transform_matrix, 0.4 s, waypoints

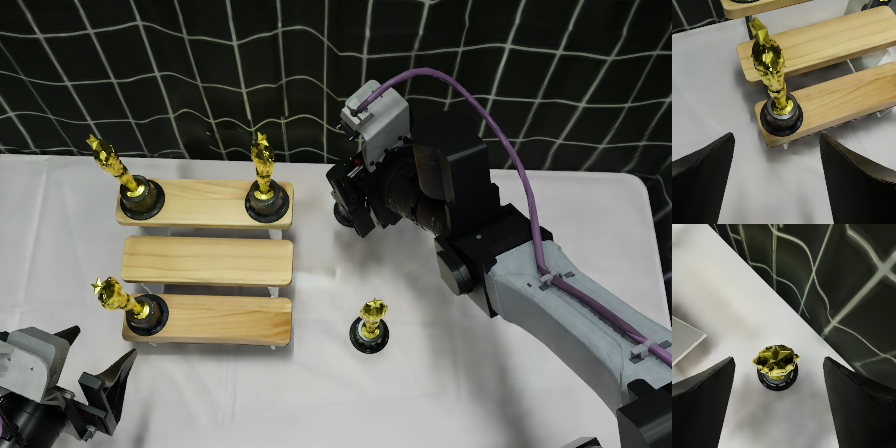R 363 -34 111, 64 57 -51, 67 -75 0, 66. L 169 243 145, 87 -38 -32, -40 -92 -1, 63. Camera 51 5 815, 34 -1 -94, -4 -100 0
right matrix: 0.381 0.666 0.641 0.363 0.339 -0.746 0.573 -0.034 0.860 -0.001 -0.510 0.111; gripper: 0.066
left matrix: 0.289 -0.400 0.870 0.169 -0.132 -0.917 -0.377 0.243 0.948 -0.005 -0.318 0.145; gripper: 0.063

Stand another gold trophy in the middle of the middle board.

right matrix: 0.393 0.654 0.646 0.362 0.336 -0.757 0.561 -0.030 0.856 -0.003 -0.517 0.106; gripper: 0.067
left matrix: 0.289 -0.400 0.870 0.169 -0.132 -0.917 -0.378 0.243 0.948 -0.005 -0.318 0.145; gripper: 0.064
